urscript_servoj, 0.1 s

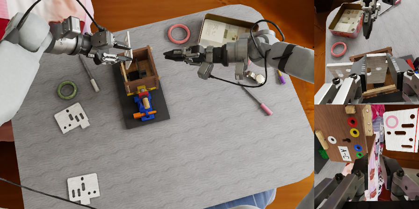R joints -150 -48 68 68 -19 35 45, 604 -106 206, 37 90 -24, 9 23 97, 19. L joints 141 60 -91 -61 -69 -6 63, 595 16 296, -3 -73 -68, -98 15 -11, 27. Camera 106 63 1254, 31 -9 -95, -26 -97 0
servoj([-2.6245, -0.8435, 1.1853, 1.1825, -0.3256, 0.6056, 0.7900]) # right
rq_move(206) # right
servoj([2.4635, 1.0488, -1.5871, -1.0664, -1.1979, -0.1010, 1.0956]) # left
rq_move(186) # left

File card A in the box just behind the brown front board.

servoj([-2.6239, -0.8435, 1.1843, 1.1825, -0.3253, 0.6054, 0.7901]) # right
servoj([2.4831, 1.0422, -1.6103, -1.1180, -1.2625, -0.0403, 1.0425]) # left
rq_move(255) # left
